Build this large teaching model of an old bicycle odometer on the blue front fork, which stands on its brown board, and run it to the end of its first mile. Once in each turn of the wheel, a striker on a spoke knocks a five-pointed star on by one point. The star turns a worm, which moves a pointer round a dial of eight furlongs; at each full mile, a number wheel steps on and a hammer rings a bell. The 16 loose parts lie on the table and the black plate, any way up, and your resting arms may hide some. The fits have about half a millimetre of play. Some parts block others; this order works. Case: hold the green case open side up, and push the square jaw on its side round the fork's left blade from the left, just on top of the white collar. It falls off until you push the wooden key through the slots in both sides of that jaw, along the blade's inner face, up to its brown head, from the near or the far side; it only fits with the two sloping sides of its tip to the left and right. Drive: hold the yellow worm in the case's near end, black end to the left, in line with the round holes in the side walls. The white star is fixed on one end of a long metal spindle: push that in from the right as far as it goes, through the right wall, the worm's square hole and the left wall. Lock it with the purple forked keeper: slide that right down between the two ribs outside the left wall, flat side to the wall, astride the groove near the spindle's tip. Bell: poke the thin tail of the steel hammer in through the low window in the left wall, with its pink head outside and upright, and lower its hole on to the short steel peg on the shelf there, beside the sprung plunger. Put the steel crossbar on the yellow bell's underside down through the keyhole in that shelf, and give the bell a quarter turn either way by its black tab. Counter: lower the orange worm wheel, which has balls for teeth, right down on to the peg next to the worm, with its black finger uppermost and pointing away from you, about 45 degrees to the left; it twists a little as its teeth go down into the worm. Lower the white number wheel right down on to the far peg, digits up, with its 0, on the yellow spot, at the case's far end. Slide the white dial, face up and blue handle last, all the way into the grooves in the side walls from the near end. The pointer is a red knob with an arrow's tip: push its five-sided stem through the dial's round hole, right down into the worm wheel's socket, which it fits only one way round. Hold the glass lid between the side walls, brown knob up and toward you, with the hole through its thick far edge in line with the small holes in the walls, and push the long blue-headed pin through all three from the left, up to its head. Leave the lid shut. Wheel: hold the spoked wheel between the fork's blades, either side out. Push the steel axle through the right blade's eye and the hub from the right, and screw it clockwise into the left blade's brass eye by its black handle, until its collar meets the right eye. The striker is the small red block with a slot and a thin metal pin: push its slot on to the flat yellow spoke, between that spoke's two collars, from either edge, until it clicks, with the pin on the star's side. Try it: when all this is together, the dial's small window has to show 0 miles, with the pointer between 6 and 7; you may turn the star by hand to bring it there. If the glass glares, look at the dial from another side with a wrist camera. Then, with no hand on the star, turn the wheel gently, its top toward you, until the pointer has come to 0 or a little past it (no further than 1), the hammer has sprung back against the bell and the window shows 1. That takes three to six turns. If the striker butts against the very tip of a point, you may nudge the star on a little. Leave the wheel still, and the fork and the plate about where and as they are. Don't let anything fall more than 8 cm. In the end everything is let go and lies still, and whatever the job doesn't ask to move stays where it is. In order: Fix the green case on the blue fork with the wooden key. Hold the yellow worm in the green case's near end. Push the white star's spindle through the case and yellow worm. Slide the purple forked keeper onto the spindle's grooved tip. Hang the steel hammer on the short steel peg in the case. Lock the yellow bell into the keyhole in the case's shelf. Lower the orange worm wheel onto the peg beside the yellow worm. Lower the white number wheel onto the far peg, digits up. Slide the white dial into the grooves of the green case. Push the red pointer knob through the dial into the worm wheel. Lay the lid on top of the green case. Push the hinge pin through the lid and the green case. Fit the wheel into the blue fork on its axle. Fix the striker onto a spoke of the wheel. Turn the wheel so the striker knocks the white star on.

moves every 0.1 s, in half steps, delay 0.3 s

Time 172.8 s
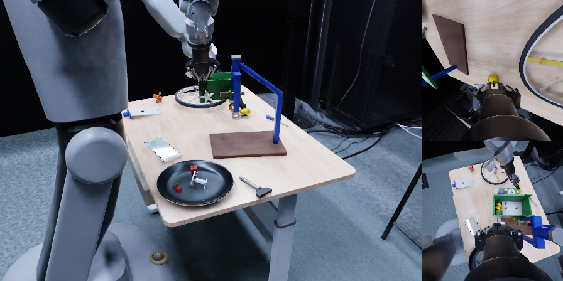C529 R494610516504597525599494510000e511474435 L531648578562575478473547584024e426522592

L504498500500500498486
L500500502500500500494
L500498502500500500494
L500498500500498500494
L500500500
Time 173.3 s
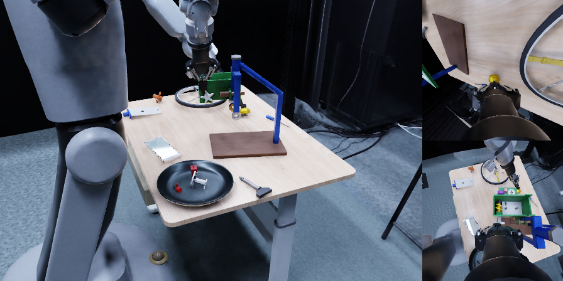C529 R494610516504597525599494510000e511474435 L531647578562575477473548584007e426522592

hold
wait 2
R500486500 L500468500
R498472500 L500438500500502500494
R498474500 L506442498
R500468498500500498500 L499444488504514496494
